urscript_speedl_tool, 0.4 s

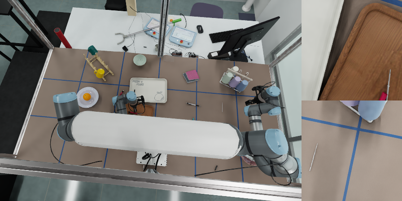R 866 1414 490, 5 100 3, 99 -5 11, 87. L -143 1597 515, 1 100 0, 23 0 -97, 20. Camera 1650, 0 94 35, 100 -1 0

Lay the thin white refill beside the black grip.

speedl(in_tool([0.000, 0.000, 0.000, 0.00, 0.00, 0.00]), a=5) # right
rq_move(0) # right
speedl(in_tool([-0.002, 0.012, -0.001, 0.01, -0.02, 0.08]), a=5) # left
rq_move(198) # left
